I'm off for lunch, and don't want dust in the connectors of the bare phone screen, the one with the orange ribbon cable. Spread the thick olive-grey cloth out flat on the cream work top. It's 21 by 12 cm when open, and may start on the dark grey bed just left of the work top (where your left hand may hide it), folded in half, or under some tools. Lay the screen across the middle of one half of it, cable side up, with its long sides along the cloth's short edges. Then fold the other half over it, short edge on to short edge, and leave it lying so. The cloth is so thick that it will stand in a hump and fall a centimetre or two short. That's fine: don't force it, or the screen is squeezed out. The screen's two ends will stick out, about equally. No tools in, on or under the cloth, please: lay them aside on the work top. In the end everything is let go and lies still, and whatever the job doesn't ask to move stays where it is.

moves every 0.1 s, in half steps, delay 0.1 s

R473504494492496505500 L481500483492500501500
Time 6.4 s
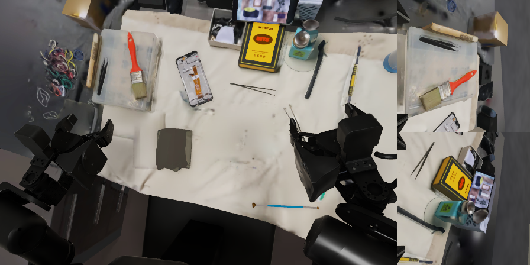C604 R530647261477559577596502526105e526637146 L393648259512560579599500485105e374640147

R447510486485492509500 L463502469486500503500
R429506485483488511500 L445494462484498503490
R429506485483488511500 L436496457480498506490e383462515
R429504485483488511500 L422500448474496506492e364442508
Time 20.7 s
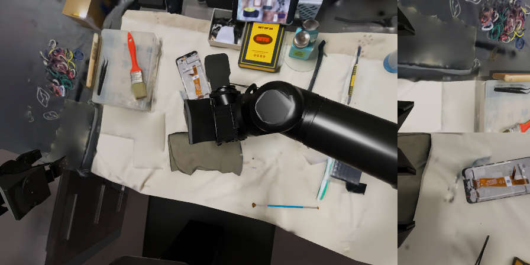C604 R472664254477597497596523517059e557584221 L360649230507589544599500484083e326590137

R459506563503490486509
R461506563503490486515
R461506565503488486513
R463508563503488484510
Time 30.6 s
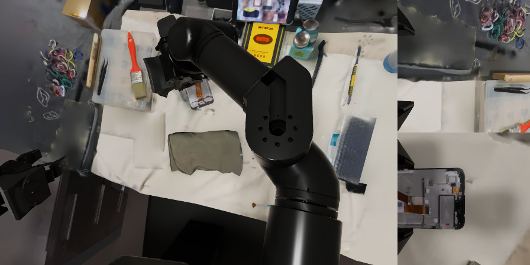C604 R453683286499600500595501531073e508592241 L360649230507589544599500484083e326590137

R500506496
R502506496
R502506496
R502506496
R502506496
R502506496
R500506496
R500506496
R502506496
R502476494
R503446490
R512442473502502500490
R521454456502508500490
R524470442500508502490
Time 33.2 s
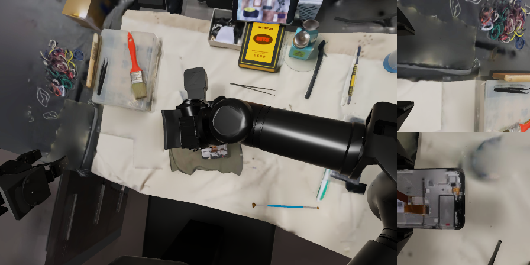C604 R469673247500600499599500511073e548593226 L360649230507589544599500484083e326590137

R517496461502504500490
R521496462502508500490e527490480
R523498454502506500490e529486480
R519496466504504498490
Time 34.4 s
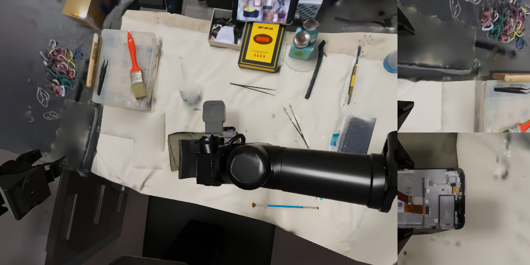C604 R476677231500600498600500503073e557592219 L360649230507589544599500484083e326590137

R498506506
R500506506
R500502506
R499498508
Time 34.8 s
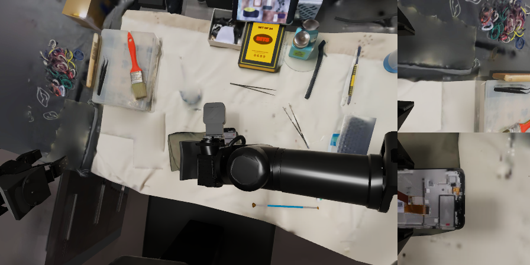C604 R476679230500600498600500504073e557593219 L360649230507589544599500484083e326590137

R499496510
R499496510
R499496510
R499496510
R501498508
R500498504
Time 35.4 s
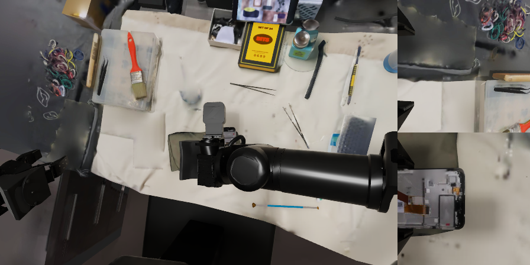C604 R476679231500600499600500504073e556593219 L360649230507589544599500484083e326590137

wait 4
R500502500
R500504500
R500508500
R500510500
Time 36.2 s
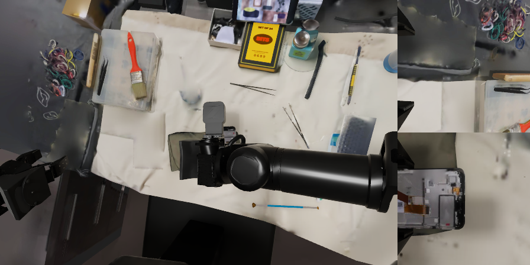C604 R476679231500600500600500504073e556593219 L360649230507589544599500484083e326590137

R498508498500502500517
R498504498500502500516
R498502498500500500514
R498500498500500500505
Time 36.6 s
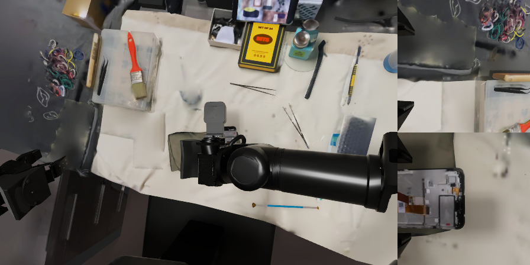C604 R476680231500600500600500503086e556593219 L360649230507589544599500484083e326590137

R498500498
R500500500
hold
R498468500
R494438500
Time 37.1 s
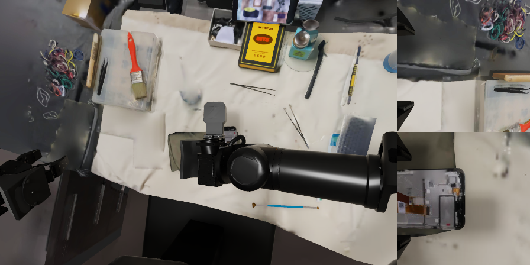C604 R476679231501600499600499503088e556593219 L360649230507589544599500484083e326590137

R464442507502498502486
R438466507502496502486e457492543
R426480500502494502489e442496553
R430490503502494500482
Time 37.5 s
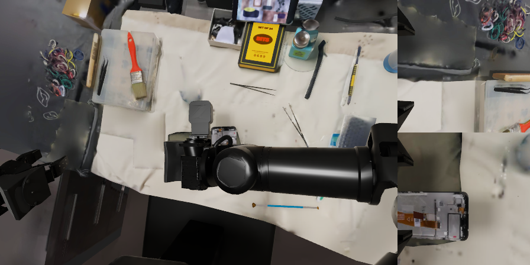C604 R468670230500600499600500505076e552592224 L360649230507589544599500484083e326590137

R428500504502496500485
R424504504500496500489
R450504500e448492532
R456502501500498500486e452484530
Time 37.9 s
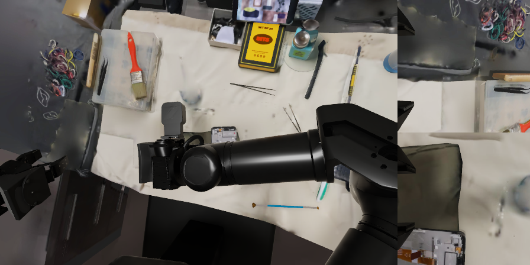C604 R454670230500600499600500508061e539593232 L360649230507589544599500484083e326590137

R458502507502498500486
R452502504502498500489
R460502503
R468502500500498500500e460478521
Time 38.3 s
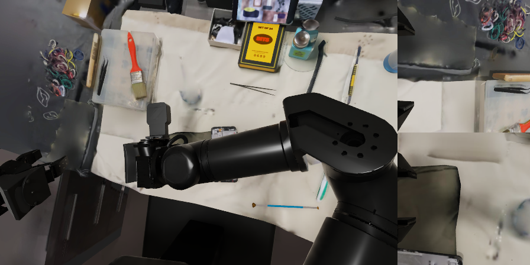C604 R446671230500600500600500510048e530592236 L360649230507589544599500484083e326590137

R482500503e471468520
R489498509504498500493
R487500509502500500493
R484502503500500500495
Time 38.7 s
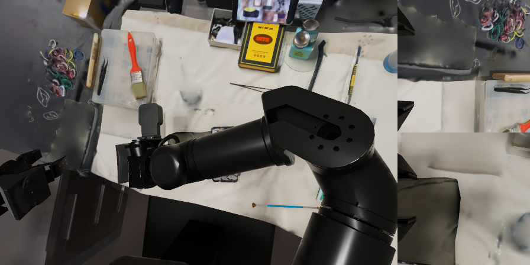C604 R442671230500600500599500511044e524589239 L360649230507589544599500484083e326590137

R486500503e479484510
R488500501e481482510
R490500507
R490500507
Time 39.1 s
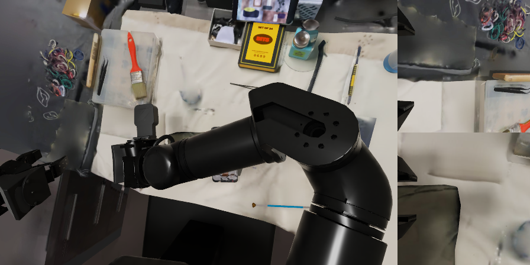C604 R439671230500600499599500511041e521588240 L360649230507589544599500484083e326590137

R490500505
R494500504
R498500504
hold
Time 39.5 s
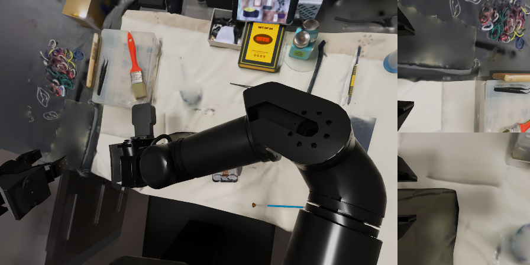C604 R438671230500600500599500511041e519588241 L360649230507589544599500484083e326590137

hold
R498510504
R498518504
R500522502
R502520500
R502516500
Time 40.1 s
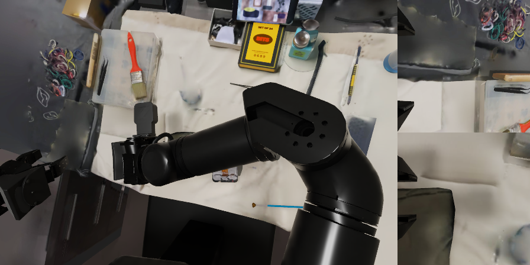C604 R438674231500600500599500510041e519589241 L360649230507589544599500484083e326590137

R500512498
R500512498
R500514498
R502514498
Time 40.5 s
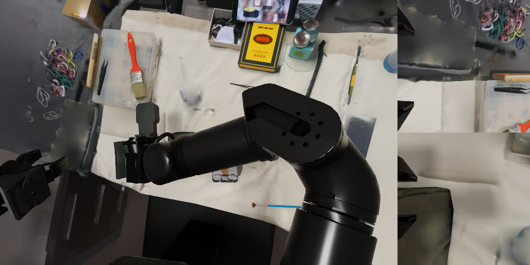C604 R438676231500600500599500510041e519590240 L360649230507589544599500484083e326590137

R500508498
R500504498500498500460
R500502498500498500460
R500502498500500500471
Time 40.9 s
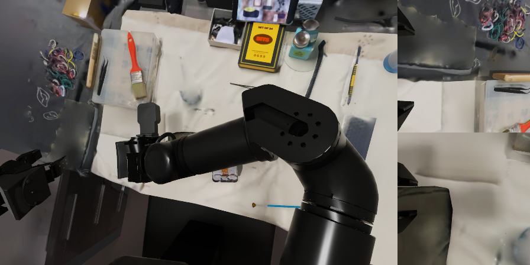C604 R438678231500600500599500510020e518590240 L360649230507589544599500484083e326590137

R500502498500500500491
R500500498500500500493
R500500498500500500493
R500500500500500500493
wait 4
R504472500502500500493
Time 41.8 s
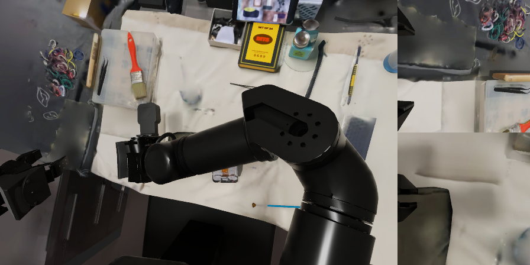C604 R438678231500600500599500510009e519590240 L360649230507589544599500484083e326590137

R510446499506500500493
R518428505507502510493
R527428506505502516493
R541434507506504524493
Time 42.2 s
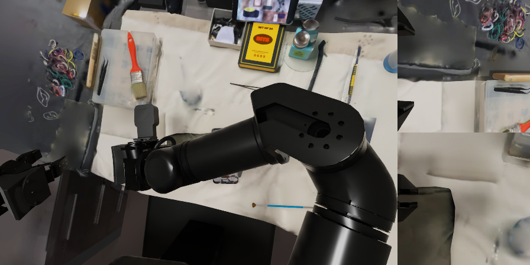C604 R441668230497600502599503510009e525586239 L360649230507589544599500484083e326590137

R547438506504504530493
R560448503502504530493
R565454505502504528493
R544474505501504516493
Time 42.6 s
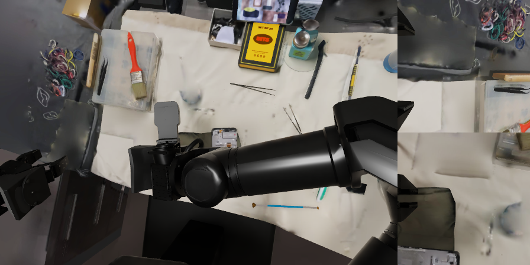C604 R450657231477597505597523509009e546580231 L360649230507589544599500484083e326590137

R546486504501504516493
R558486502502504524493
R550492504499506516493
R552502504499506516493
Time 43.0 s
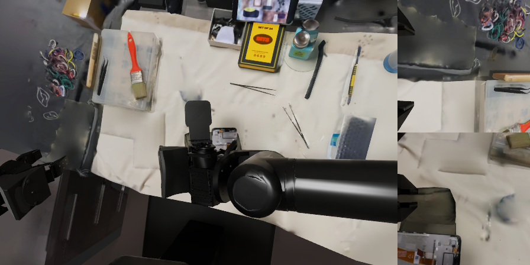C604 R460654231464593506593536506009e562577217 L360649230507589544599500484083e326590137

R560506503500504524493
R555508506499506514493
R551520506497506514493
R554526504498504522493
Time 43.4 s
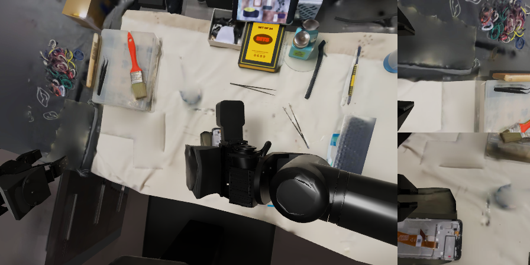C604 R468654232451587506587548505009e572576203 L360649230507589544599500484083e326590137

R552528504497506512493
R542530503497506512493
R534534503497504518493
R534532503497504510493
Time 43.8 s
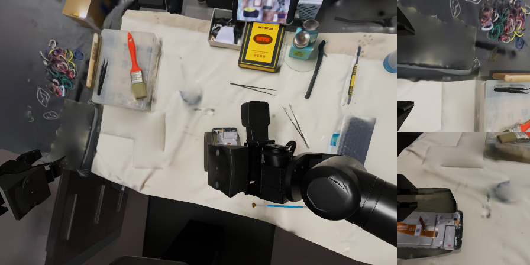C604 R476659232440580506580560503009e576575194 L360649230507589544599500484083e326590137

R526528502497502508493
R520528500497502512493
R526536502497504510493
R520532500497502508493
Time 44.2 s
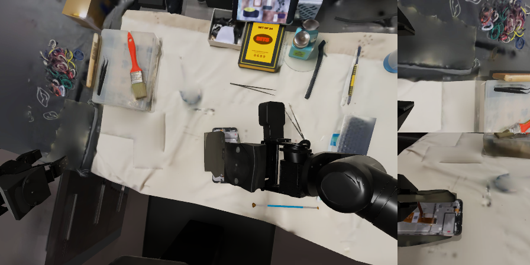C604 R480665232433574506574567501009e577576191 L360649230507589544599500484083e326590137

R516526501496502506493
R510516499e500510494
R508514499e500510494
R506512500
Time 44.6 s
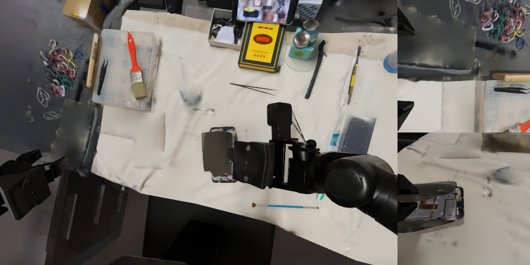C604 R482669232430572505572570499009e577578191 L360649230507589544599500484083e326590137

R506514500498502502493
R504512502
R504514504
R504512504
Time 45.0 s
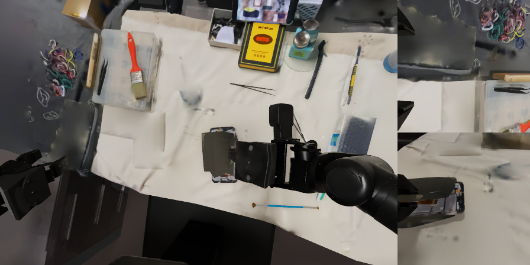C604 R483671232430571505571571498009e577579191 L360649230507589544599500484083e326590137

R504508502
R504504502
hold
hold
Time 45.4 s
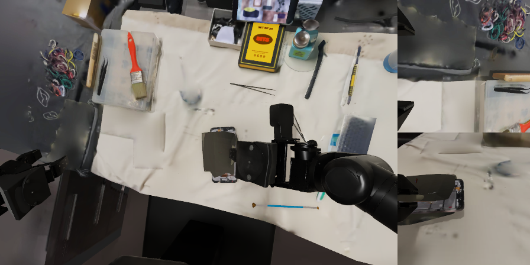C604 R483672232430571505571570498009e576579192 L360649230507589544599500484083e326590137

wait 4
R500500500500500500516
R500500500500500500516
R500500500500500500514
R500500500500500500505
hold
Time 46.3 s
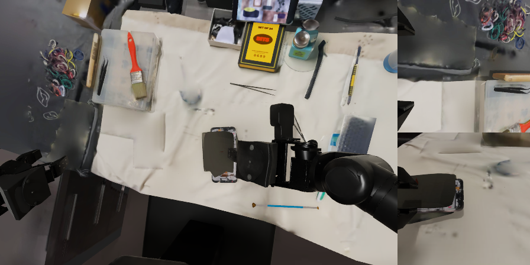C604 R483672232430571505571570498023e576579192 L360649230507589544599500484083e326590137

hold
hold
hold
R520482498
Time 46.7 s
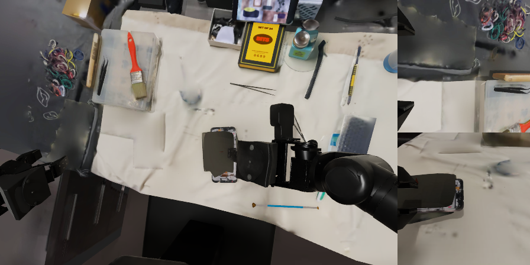C604 R483672232430571505571570498024e577579191 L360649230507589544599500484083e326590137

R540462499
R554438502500500502518
R558426504502500502518
R561424505502500500537
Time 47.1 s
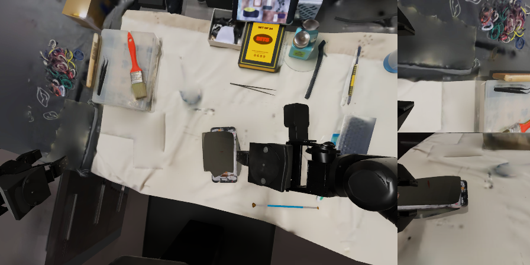C604 R492665231429571504571571497033e579575183 L360649230507589544599500484083e326590137

R559424506502500500528
R551436508504502500533
R543448509504502500520
R522470504502500500512
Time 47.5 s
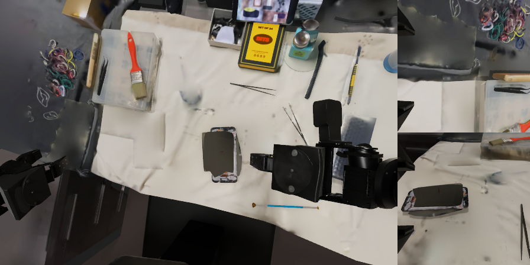C604 R502652231429571504570571498072e581571173 L360649230507589544599500484083e326590137

R508488505
hold
hold
hold
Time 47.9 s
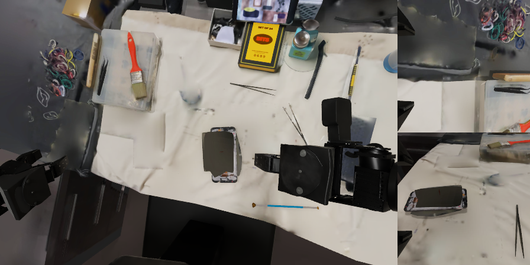C604 R504649231429571505571571498079e581570171 L360649230507589544599500484083e326590137

hold
hold
hold
hold
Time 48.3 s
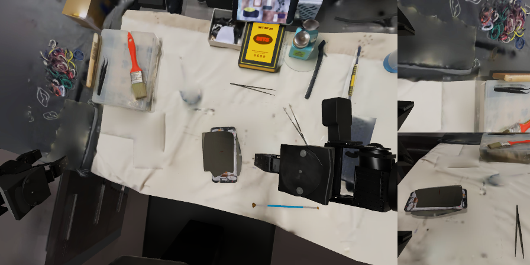C604 R504649231429571505571571498079e581570171 L360649230507589544599500484083e326590137

hold
hold
hold
hold
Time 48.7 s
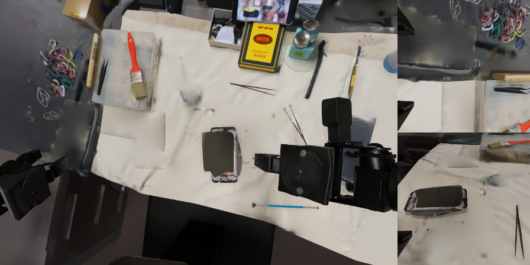C604 R504649231429571505571571498079e581570171 L360649230507589544599500484083e326590137

hold
hold
hold
hold
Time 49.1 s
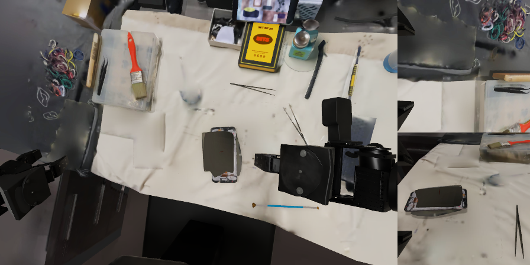C604 R504649231429571505571571498079e581570171 L360649230507589544599500484083e326590137

done
